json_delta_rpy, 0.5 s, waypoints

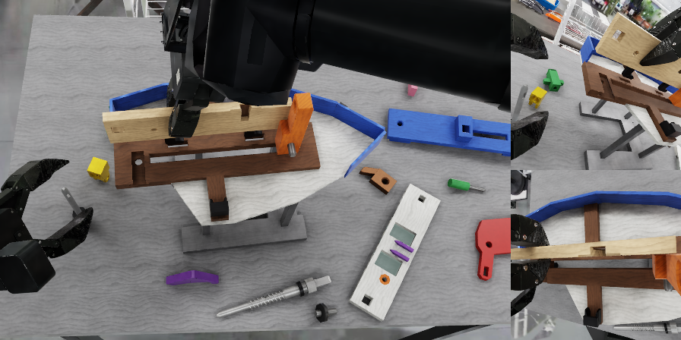R 497 36 238, -2 26 -97, -100 -8 0, 13. L 450 173 146, 72 -51 -48, -67 -32 -67, 72. Camera 153 3 867, 40 -10 -91, -6 -99 8

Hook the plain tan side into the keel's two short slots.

{"right": {"position": {"x": 1.4, "y": -3.0, "z": -0.3}, "rotation": {"roll": 0.3, "pitch": -0.1, "yaw": -0.1}, "grip": 0.00}, "left": {"position": {"x": 0.6, "y": -1.1, "z": 0.8}, "rotation": {"roll": -0.1, "pitch": -0.1, "yaw": 0.1}}}
